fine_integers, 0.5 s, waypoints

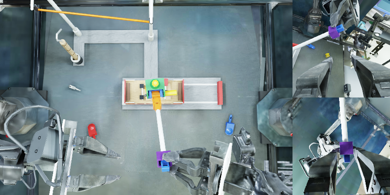R -89 -31 396, 26 87 -42, -76 -9 -65, 22. L -98 72 401, -12 -95 -30, -89 -3 45, 30. Camera -3 4 857, 8 2 -100, 1 -100 -2
-8896,-3086,39588,-17351,10261,3153,2207,-9828,7237,40106,15837,-10914,6505,2974

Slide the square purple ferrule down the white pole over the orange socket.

-3925,-2749,33663,-17346,10220,3156,0,-9816,7239,40084,15824,-10917,6511,2957
